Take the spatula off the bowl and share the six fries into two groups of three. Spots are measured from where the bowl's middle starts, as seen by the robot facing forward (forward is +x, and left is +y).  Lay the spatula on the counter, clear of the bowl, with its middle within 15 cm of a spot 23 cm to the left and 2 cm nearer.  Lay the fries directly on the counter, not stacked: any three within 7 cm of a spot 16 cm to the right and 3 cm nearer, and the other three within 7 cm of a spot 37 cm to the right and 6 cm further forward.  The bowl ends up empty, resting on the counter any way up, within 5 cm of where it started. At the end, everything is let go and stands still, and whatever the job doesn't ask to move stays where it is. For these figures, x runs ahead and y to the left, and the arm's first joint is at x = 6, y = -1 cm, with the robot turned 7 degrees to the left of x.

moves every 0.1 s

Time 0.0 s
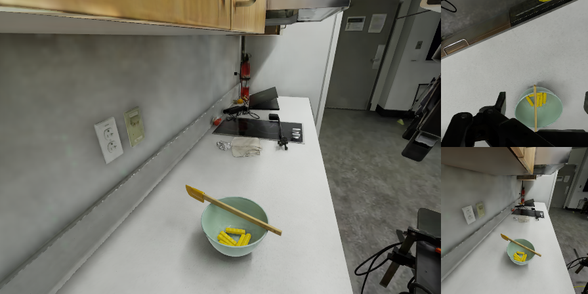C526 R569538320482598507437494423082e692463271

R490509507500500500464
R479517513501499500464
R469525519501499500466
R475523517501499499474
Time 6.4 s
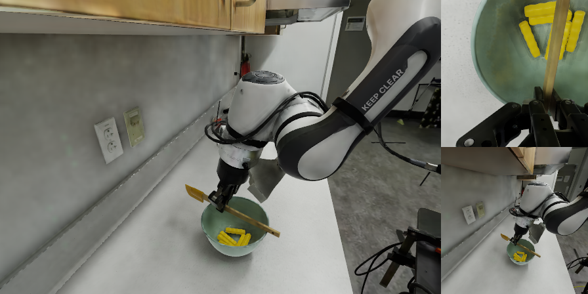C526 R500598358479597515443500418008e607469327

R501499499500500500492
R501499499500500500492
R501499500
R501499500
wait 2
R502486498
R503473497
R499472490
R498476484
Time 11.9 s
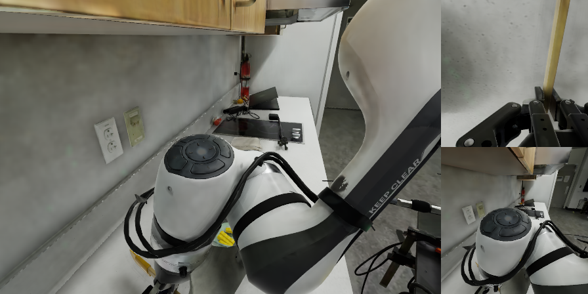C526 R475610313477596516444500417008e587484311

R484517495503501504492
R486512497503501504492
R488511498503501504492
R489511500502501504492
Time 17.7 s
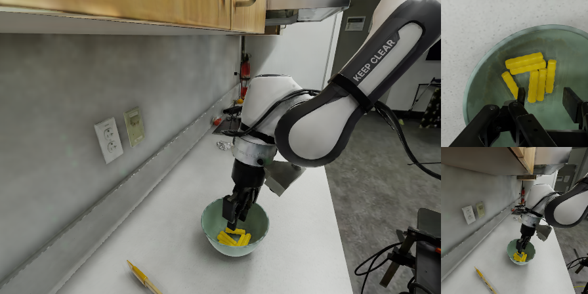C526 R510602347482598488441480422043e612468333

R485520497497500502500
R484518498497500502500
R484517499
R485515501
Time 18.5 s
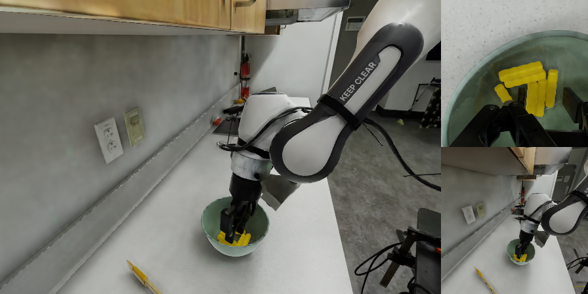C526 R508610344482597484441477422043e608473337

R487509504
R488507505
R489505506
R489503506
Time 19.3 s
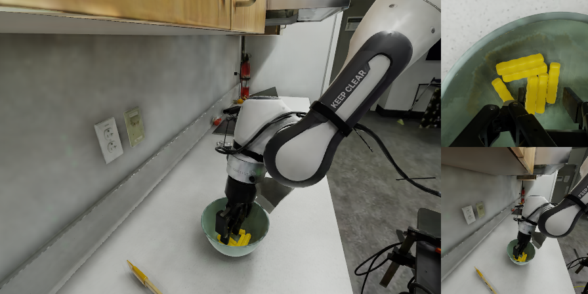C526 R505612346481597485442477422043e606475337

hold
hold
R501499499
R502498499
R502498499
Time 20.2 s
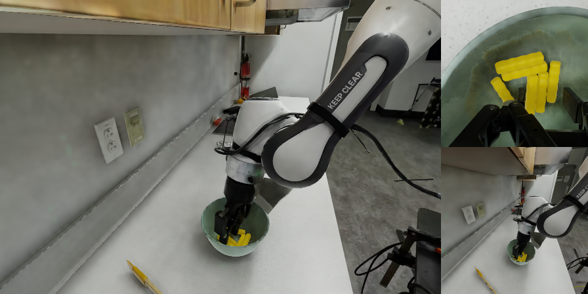C526 R505612346481597485442476422043e605475337

R502499499
R502499499
R502499499
R502499499
R502499499
R502499499
R502498499
R501498500
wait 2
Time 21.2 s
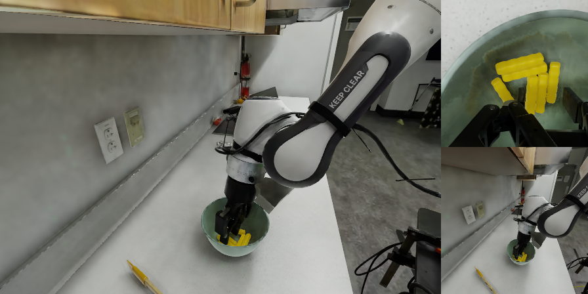C526 R505612346481597485442477422043e606475337

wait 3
R496506501
R493511501
R492513501
R491516501
R491517501
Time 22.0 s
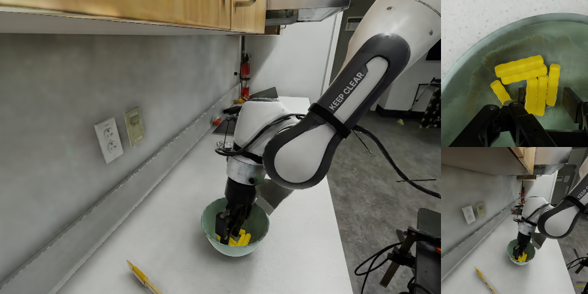C526 R505613345481597485442476422043e605475337

R490517502
R495514501
R500511501
R500509501501501500460
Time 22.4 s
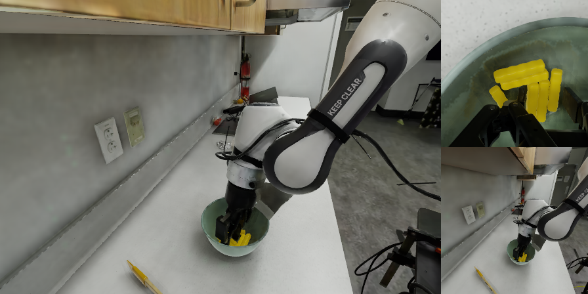C526 R506615344481597484442476422042e605476337

R500508502501501500460
R499507502501500500460
R499506502501500500467
R499506502501500500468
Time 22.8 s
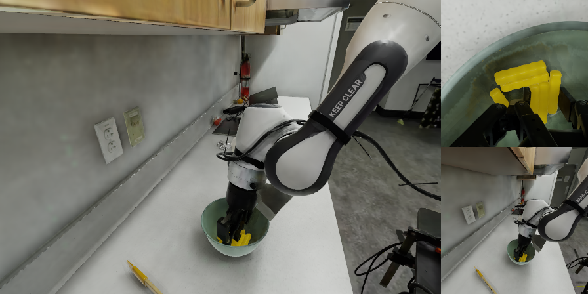C526 R506615344481597485442476422032e605476337

R499506502501500500468
R499506502
R499506502
R500506502
R500506502
R507493502
R514480503
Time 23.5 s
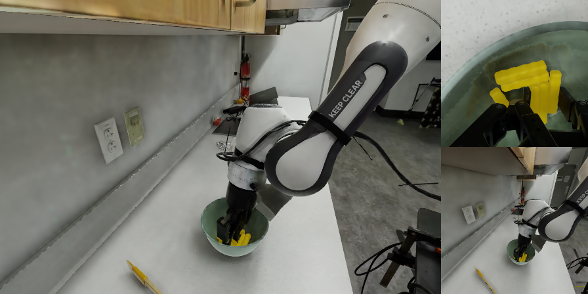C526 R506615345480597485442476422032e605476337

R512461507503500495490
R509443511506501492490
R501434514509501486490
R494432517513502482490
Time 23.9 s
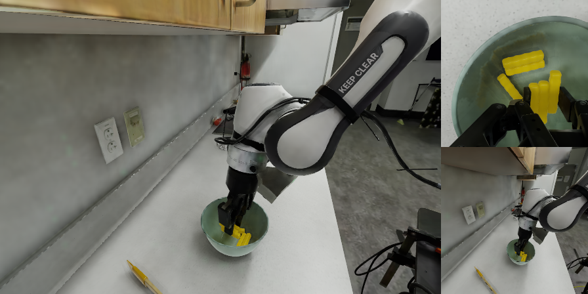C526 R507603348487599490441484421032e608470332

R493450513511502485490
R494471509507502490490
R499490507503502494490
R503500508502502495490
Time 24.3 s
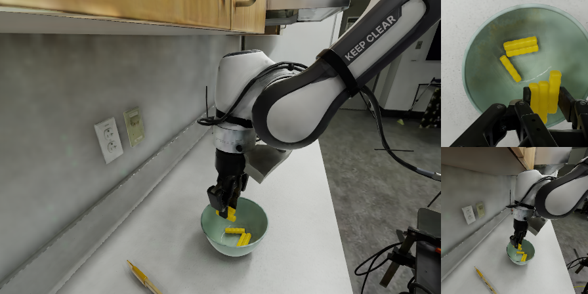C526 R505593349494600496440494420032e608467326

R504502508502502496490
R502501506501502496490
R499500503
R497500501
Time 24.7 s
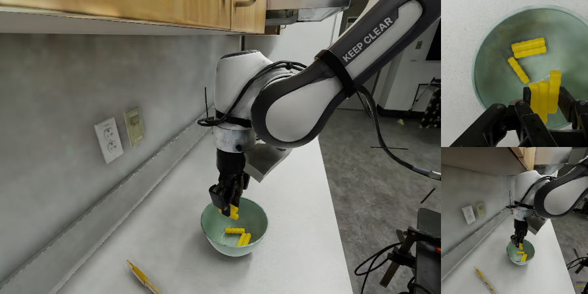C526 R506593351497600498438496421032e608468327

R497500500
R498501499
hold
hold
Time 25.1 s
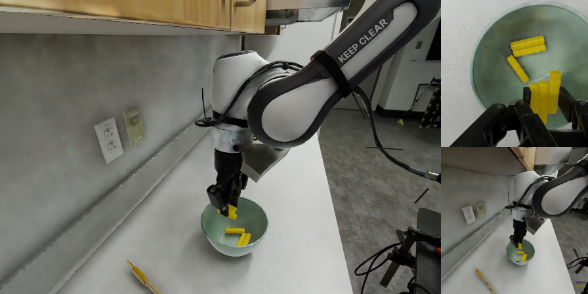C526 R505593351498600498438497422032e607468327

hold
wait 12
R511498511500498500490
R522498522500497500490
R532497532501496500490
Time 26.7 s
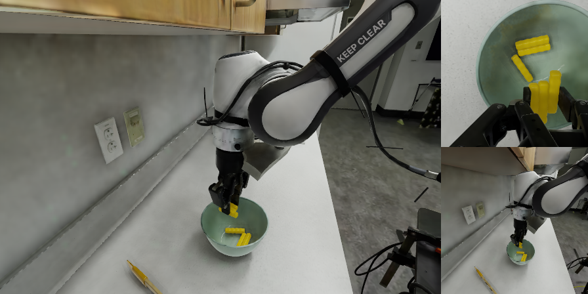C526 R507594354498600498438497421032e608468328

R528497526501496500490
R530496525501495501490
R531495524500494501490
R534495528500493502490
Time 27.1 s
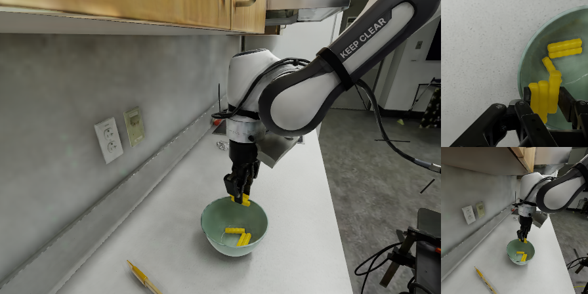C526 R516593363500600498441499419032e612466330

R527496521500495502490
R527496523500495503490
R528497523500495503490
R531497527500495503490
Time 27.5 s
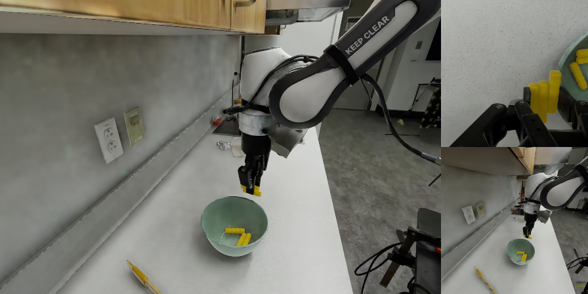C526 R524593371501600499444499417032e616464331

R525497521500496503490
R525500523500496503490
R526503525500495503490
R529505529500494503490
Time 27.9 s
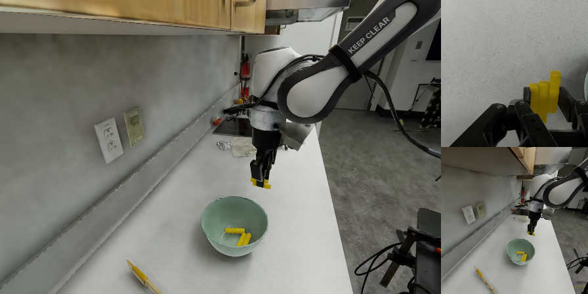C526 R532593379501600499447500415032e619463332

R522504523500496503490
R522506524500496503490
R522509525500495503490
R524512529500494503490
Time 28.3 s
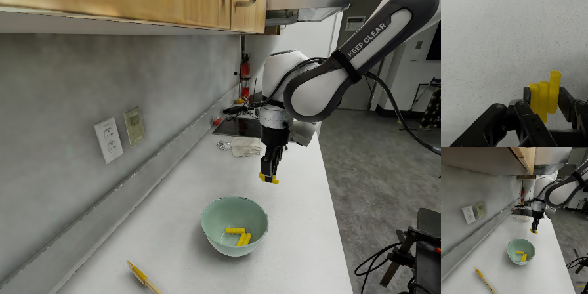C526 R539595387502600499450500414032e621463334

R518511523500496503490
R518514526500496503490
R518516528500495503490
R521519532500494503490
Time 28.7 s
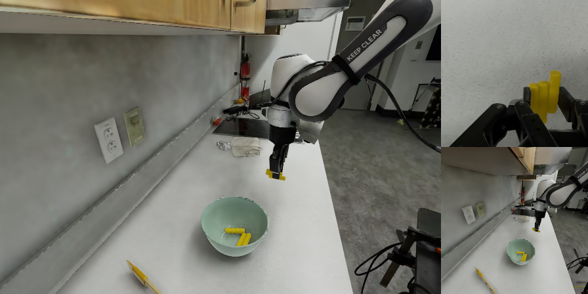C526 R547598395502600500452501412032e623464337

R515517526500495503490
R516518529500495503490
R517518531500495503490
R519519536500494503490
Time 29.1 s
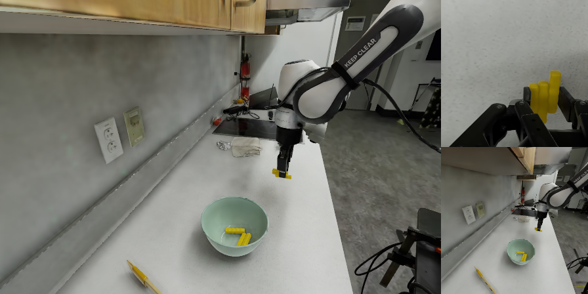C526 R554602403502600499455500411032e624465341

R513516530501495503490
R513517533501495503490
R514518534501495503490
R516519537501494503490
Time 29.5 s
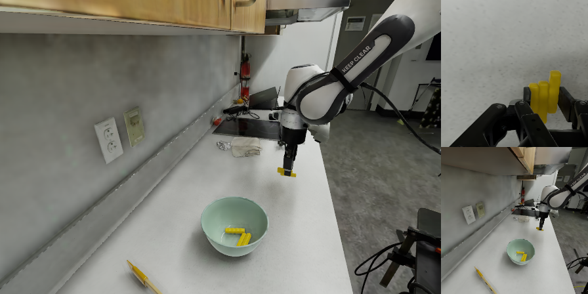C526 R560605410501600499458500409032e625468345

R513516532501495503490
R510519529501496502490
R506520525501496502490
R504520522502496502490
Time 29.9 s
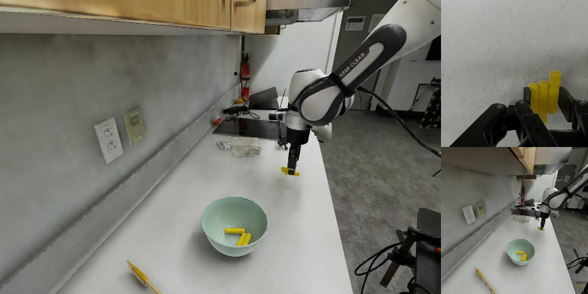C526 R565609417501600498460499408032e626470349

R503519521502496502490
R503517519502496502490
R503515518502496502490
R501512515502497502490
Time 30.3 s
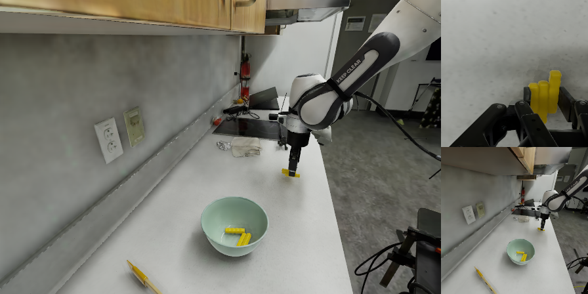C526 R567613420501600498461499408032e626473352

R499512513502497502490
R498513511502497502490
R497514510502497502490
R497514509502497501490
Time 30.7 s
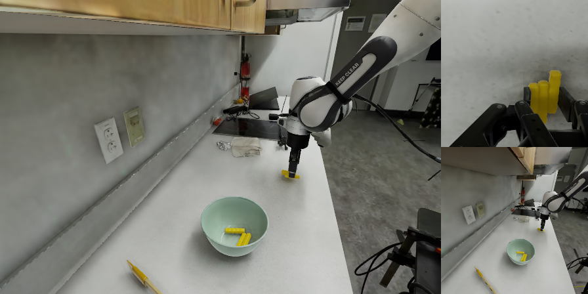C526 R567615420501600498461498408032e626474353

R498512509502498501490
R498509509502498501490
R497507509503498502514
R497505509503498502511
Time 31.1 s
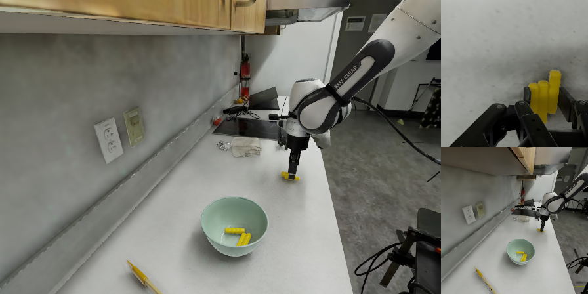C526 R567617421501600498461498408034e626475354

R497505509503498501511
R498505508502498501507
R499505506
R498504504
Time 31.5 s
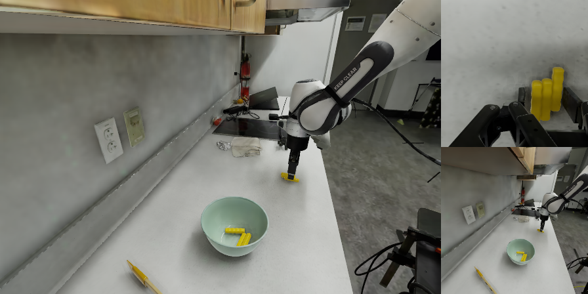C526 R567617422500600500462500407043e625476354

R498503502
R498501501
hold
hold
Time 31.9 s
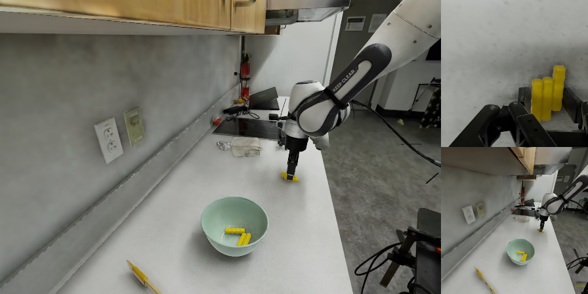C526 R567618423500600500463500407043e625477355

hold
hold
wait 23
R495480492
R490462486501499500500
